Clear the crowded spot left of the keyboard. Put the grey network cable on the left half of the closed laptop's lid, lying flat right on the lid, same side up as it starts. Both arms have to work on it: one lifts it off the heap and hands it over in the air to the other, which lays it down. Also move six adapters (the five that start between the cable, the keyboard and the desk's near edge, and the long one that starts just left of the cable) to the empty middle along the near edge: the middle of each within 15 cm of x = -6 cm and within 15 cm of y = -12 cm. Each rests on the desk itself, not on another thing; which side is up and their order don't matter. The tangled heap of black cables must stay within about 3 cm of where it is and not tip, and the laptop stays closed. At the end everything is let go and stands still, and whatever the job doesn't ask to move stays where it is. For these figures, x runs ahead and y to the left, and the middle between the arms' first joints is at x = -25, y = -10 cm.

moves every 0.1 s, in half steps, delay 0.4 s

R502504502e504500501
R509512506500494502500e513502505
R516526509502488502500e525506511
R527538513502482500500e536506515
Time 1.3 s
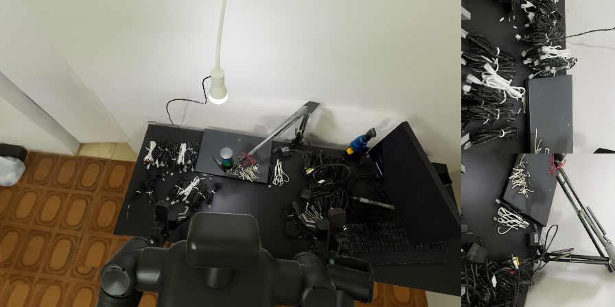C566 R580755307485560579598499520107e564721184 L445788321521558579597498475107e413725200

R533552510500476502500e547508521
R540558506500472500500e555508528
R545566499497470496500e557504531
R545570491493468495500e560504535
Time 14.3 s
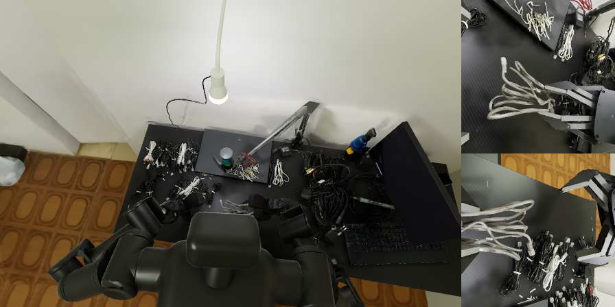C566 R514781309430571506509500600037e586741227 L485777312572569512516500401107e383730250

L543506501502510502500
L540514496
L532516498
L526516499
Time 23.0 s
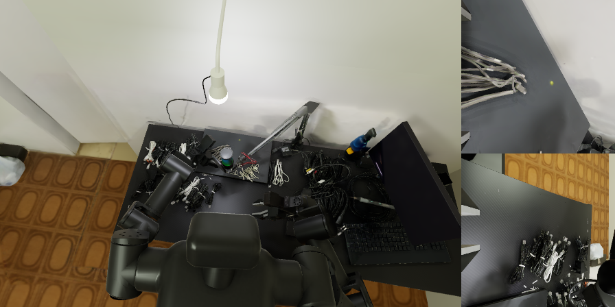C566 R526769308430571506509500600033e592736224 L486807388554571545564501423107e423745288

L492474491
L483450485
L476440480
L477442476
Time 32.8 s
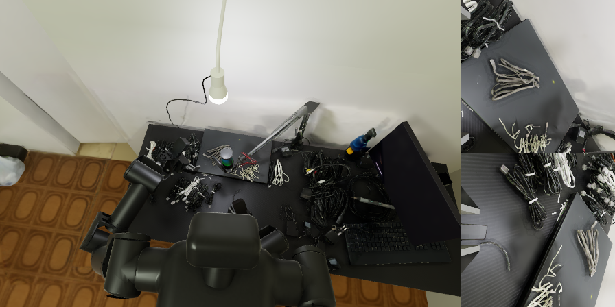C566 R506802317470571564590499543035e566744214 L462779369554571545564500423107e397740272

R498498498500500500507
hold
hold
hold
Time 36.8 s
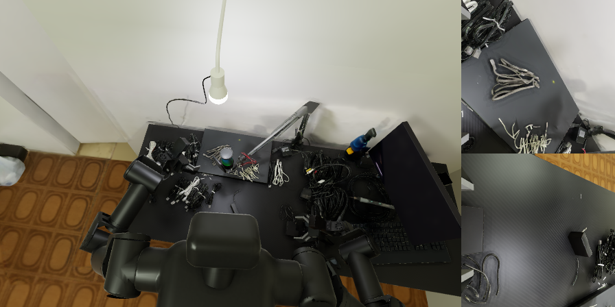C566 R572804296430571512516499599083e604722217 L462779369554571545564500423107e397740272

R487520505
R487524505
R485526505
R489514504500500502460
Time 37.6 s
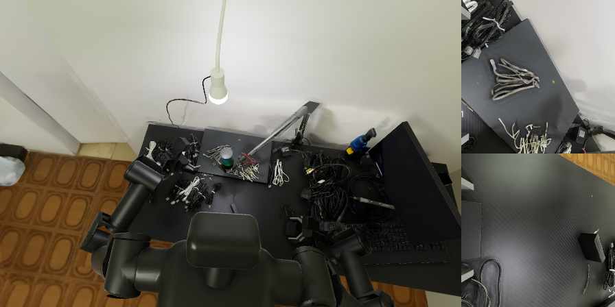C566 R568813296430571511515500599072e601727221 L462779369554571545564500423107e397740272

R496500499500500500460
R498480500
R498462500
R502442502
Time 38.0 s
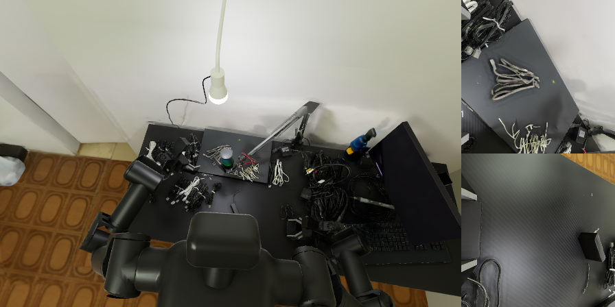C566 R568813296430571511515500599064e601727221 L462779369554571545564500423107e397740272

R502432500
R502418500
R502406498
R502442498
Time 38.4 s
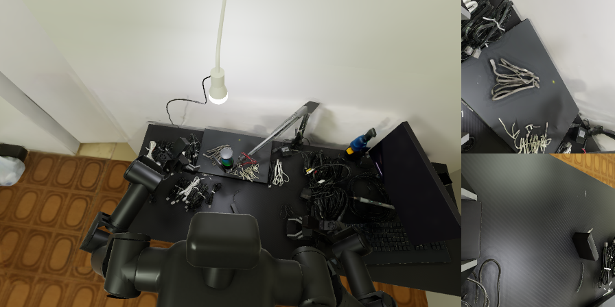C566 R567806296430571511515500599064e603723218 L462779369554571545564500423107e397740272

R502482498
hold
hold
hold
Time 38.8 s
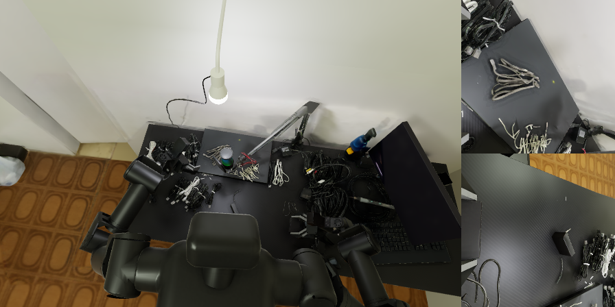C566 R568792297430571511515500599064e606717214 L462779369554571545564500423107e397740272

R494502501e498502502
R478512500498502502490e496508503
R453524499496504503490e491518504
R428534498495504503490e485526507
R404540499495502505490e480534510
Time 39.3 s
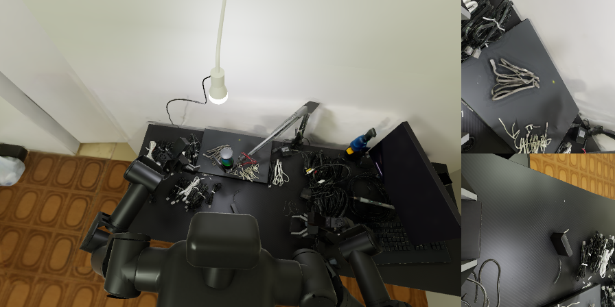C566 R568791296430571511515500599064e606716213 L462779369554571545564500423107e397740272

R387542497495502505490e477538515
R372538493495502505490e473540516
R361532490495500505490e471542518
R354526487e468544523
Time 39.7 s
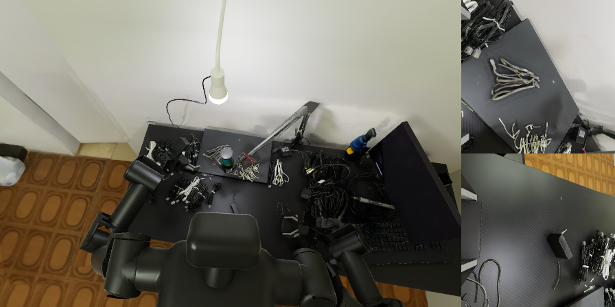C566 R555798296430570510518504598064e603721215 L462779369554571545564500423107e397740272

R354516485e468542523
R357506480502496502490e468540525
R365496479504496499490e469536527
R377490476506494499490e471532526
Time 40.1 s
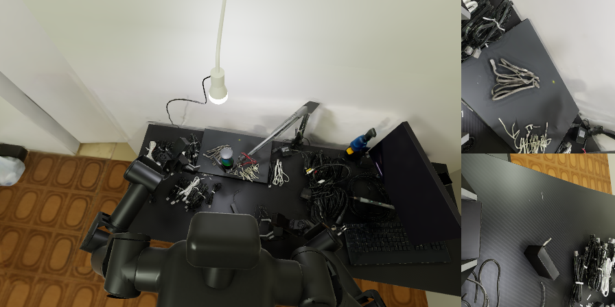C566 R533806295429570509520507598064e599728218 L462779369554571545564500423107e397740272

R389484478506494501490e473528526
R408482478506494501490e476524523
R427482482508494498490e482518520
R448484486506496499490e487512515
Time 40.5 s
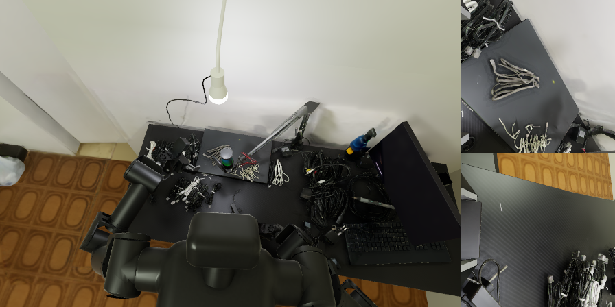C566 R506808291430571510519505598064e592735222 L462779369554571545564500423107e397740272

R467488490e492508510
R485494497e496502503
R496498501
hold
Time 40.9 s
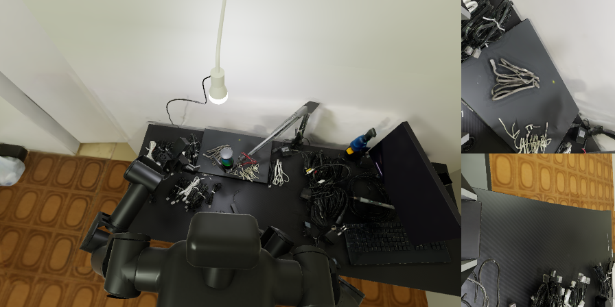C566 R488805287430571511516501599064e588740227 L462779369554571545564500423107e397740272

hold
hold
R498510500
R498522500502500502490
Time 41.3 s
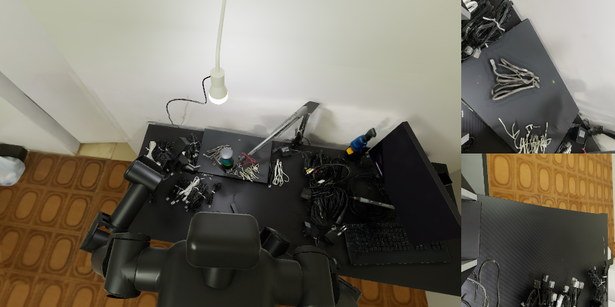C566 R487804286430571511515500599064e587741227 L462779369554571545564500423107e397740272

R498530500
R500526498
R498524498
R498528498
R498520498
R500508500500500500517
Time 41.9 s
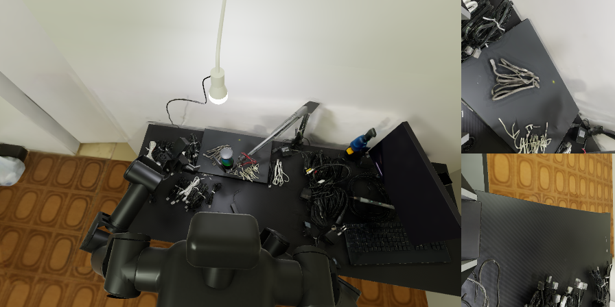C566 R486809286430570511515499599064e586741228 L462779369554571545564500423107e397740272

R498502500502500500517
R500502500500500500514
R500502498500500500505
hold
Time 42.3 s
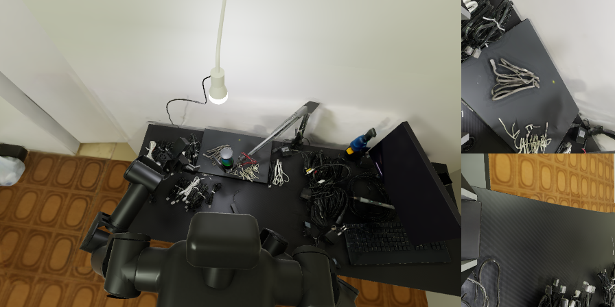C566 R486812286430570511515499599064e585742228 L462779369554571545564500423107e397740272

hold
hold
R508462498
R516424497
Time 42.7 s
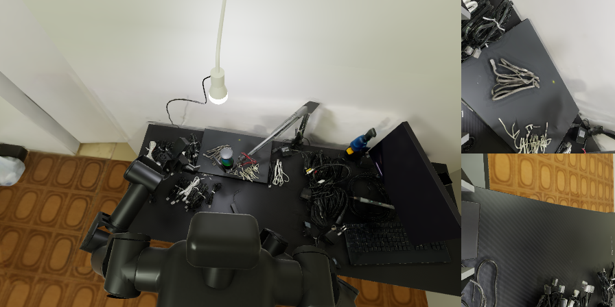C566 R486812286430570512515499599079e586741227 L462779369554571545564500423107e397740272

R535400499500516500493
R553396497500532500493
R533436493500522502495
R511480494
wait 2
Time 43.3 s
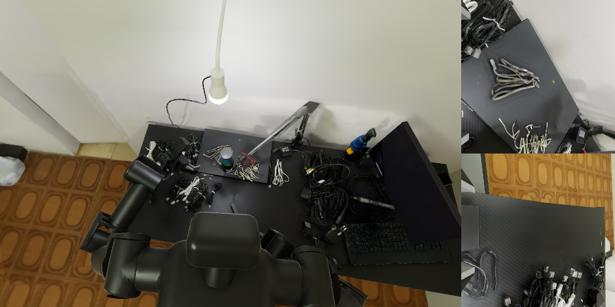C566 R491797286432571517523499597076e590738224 L462779369554571545564500423107e397740272

hold
hold
hold
hold
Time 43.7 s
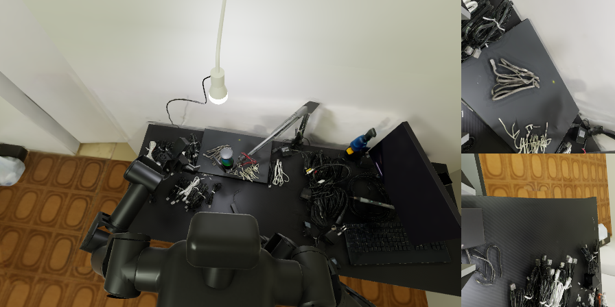C566 R494792285432570522529499596073e592734218 L462779369554571545564500423107e397740272

R502500502498502500500e500500498
R509504502496508503500e500494488
R520508506493518507500e499488474
R536516507489528508500e500480459
R555522509487538509500e500472449
R573526508486546509500e501462443
R599532506483554506500e502454438
R626536505482560502500e501444436
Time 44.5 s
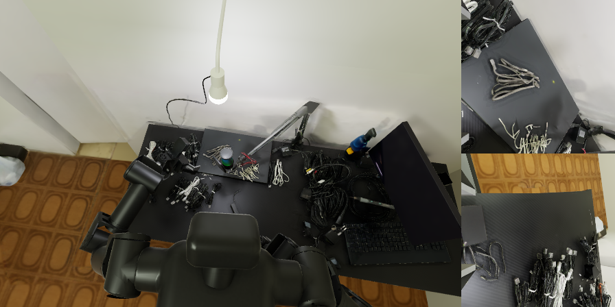C566 R497793287431568526538503593073e592732215 L462779369554571545564500423107e397740272

R653538499483564497500e501436436
R675536489482568493500e502428438
R693532477483568489500e503424444
R703522465485566485500e505420452
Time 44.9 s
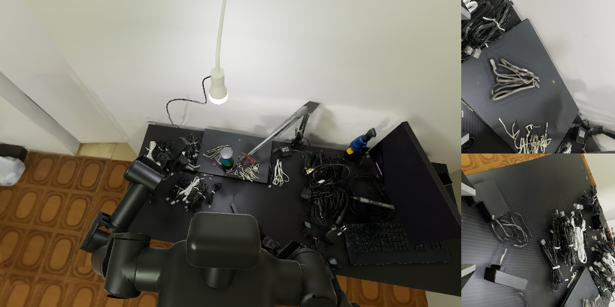C566 R516798290441567545571516569073e593722202 L462779369554571545564500423107e397740272

R707512454486564480500e506420460
R697502447488558480500e506424468
R677494446490550480500e503432477
R649486449492540481500e503444483
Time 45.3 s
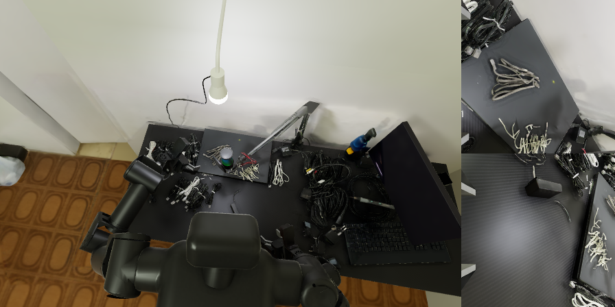C566 R548802288467574558594518530073e593710193 L462779369554571545564500423107e397740272

R610486459493528485500e502456489
R566490472494516491500e501474494
R526496489497506496500e500490498
R507500494
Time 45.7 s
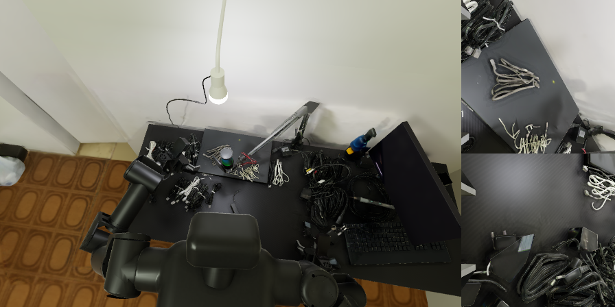C566 R589801278505581559599504487073e595695187 L462779369554571545564500423107e397740272

hold
hold
hold
hold
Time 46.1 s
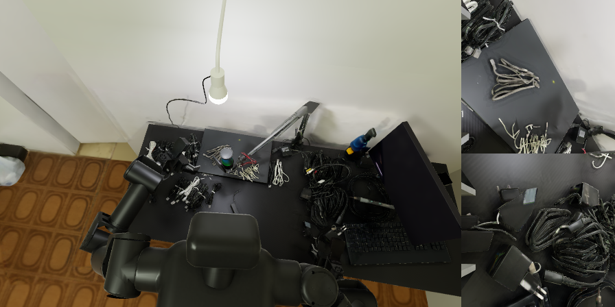C566 R598800275512582556598500480073e595691186 L462779369554571545564500423107e397740272

R503512504
R506524507
R504528509
R502528510
R500528510
R500528512
R500528512
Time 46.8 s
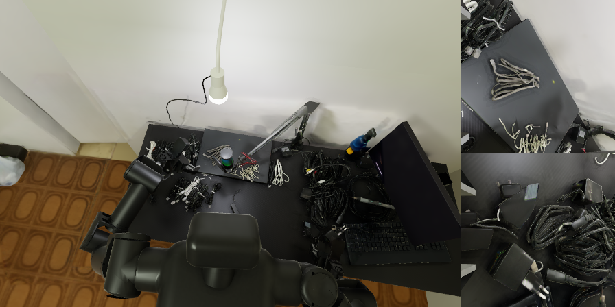C566 R599804276513582556598499479073e595694187 L462779369554571545564500423107e397740272

R500520508
R500520508
R502524510
R500518508
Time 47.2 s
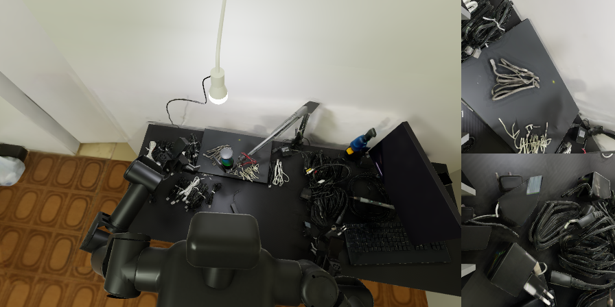C566 R600809277513582556598499479073e595699189 L462779369554571545564500423107e397740272

R497508505500500502460
R496502503500500502460
R496502501500500500460
R498502500500500500460
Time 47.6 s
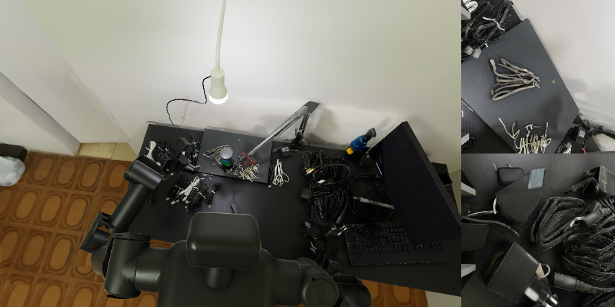C566 R601813279513582556598499479073e596702190 L462779369554571545564500423107e397740272

R498502500500500500460
R498500498500500500460
R498482498
R498462498
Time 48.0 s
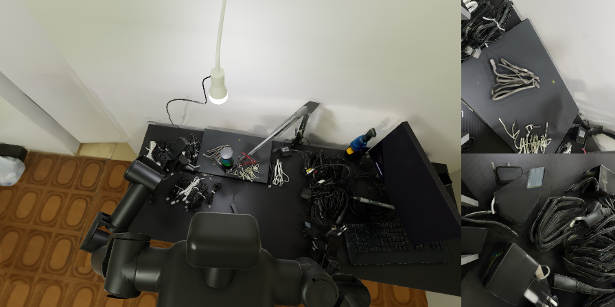C566 R601813279513582556598499479051e596703191 L462779369554571545564500423107e397740272

R503440504
R505430503
R504416501
R504404501
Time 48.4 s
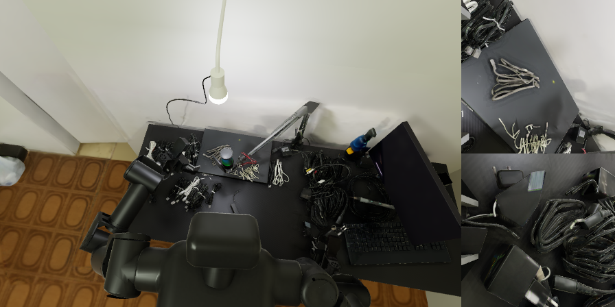C566 R600811279512582556598500479051e596701190 L462779369554571545564500423107e397740272

R504438501
R504478501
hold
hold
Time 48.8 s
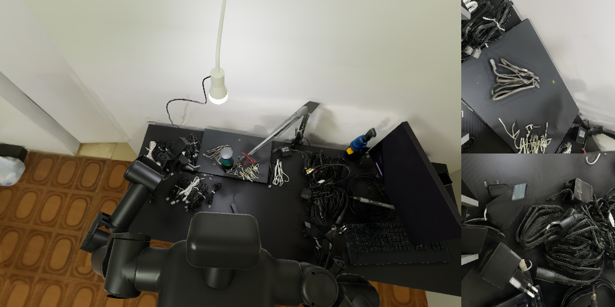C566 R600797279512582556598500479051e596692187 L462779369554571545564500423107e397740272

hold
hold
hold
hold
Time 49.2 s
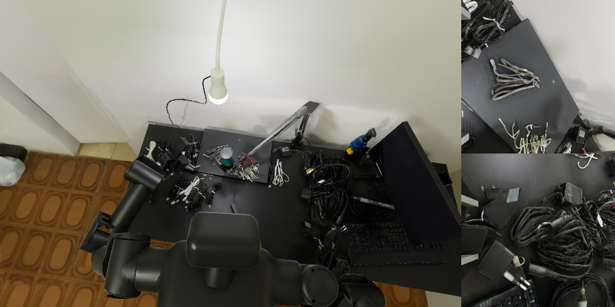C566 R600791279513582556598499479051e596687186 L462779369554571545564500423107e397740272

hold
R496502503e500502500
R487506509501500504490e500512502
R469514521504500509490e501526506
R451520532504500511490e504540511
R437524541505498513490e506552517
R423524552505496515490e505562525
R412524561506494517490e507570533
R402520569506492517490e508574541
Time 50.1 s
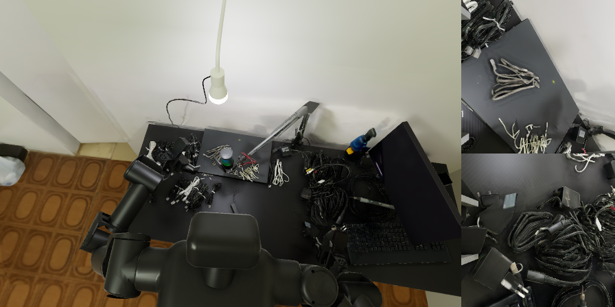C566 R595794282510581557598504478051e596692187 L462779369554571545564500423107e397740272

R392514573506490517490e508576551
R385508575506486517490e510576561
R382504573505482513490e512572569
R382498571504478511490e512568577
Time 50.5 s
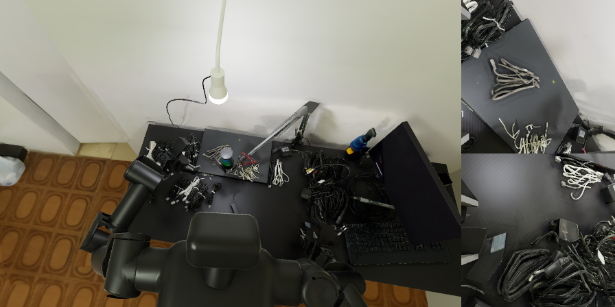C566 R581798292500580560597514481051e597702192 L462779369554571545564500423107e397740272

R385492566504474509490e513560583
R394488558505474503490e514550589
R402486551504474499490e515540593
R413486542504472497490e515530593
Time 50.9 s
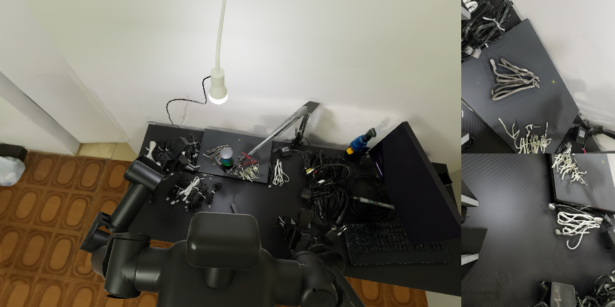C566 R555800307484578561596525493051e600718206 L462779369554571545564500423107e397740272

R430488537504472491490e514520591
R445492530503472487490e514512589
R456494523503474487490e513502585
R472494522503478485490e514496577
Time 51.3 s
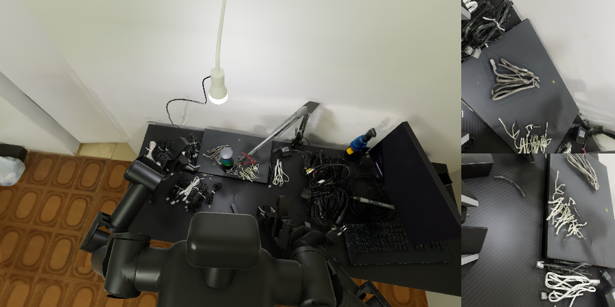C566 R537798316473577558596526509051e602726221 L462779369554571545564500423107e397740272

R485498517502480481490e512490571
R495500517504482481490e513486563
R503500516505484483490e511484553
R509502513503486485490e509484543
